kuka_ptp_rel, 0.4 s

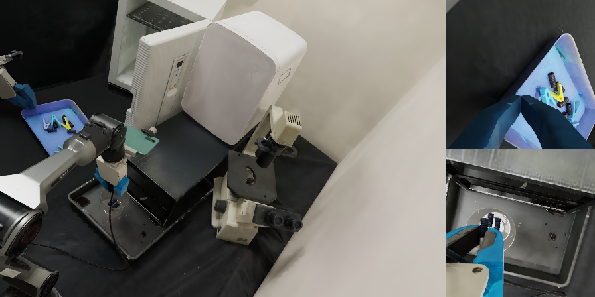R joints 19 76 -63 -2 62 140, 289 -203 114, 26 7 -96, 24 -97 -1, 11. L joints 29 87 -48 -43 55 146, 329 276 47, 46 -37 -81, 53 -61 59, 0. Camera -109 -565 900, 71 23 -67, 57 -75 35

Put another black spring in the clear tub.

R: PTP_REL {A1 0.19, A2 5.15, A3 -0.16, A4 -0.29, A5 -0.83, A6 0.19}
R: GRIP(0.0)
L: PTP_REL {A1 -0.05, A2 0.01, A3 -0.01, A4 0.00, A5 -0.03, A6 -0.04}
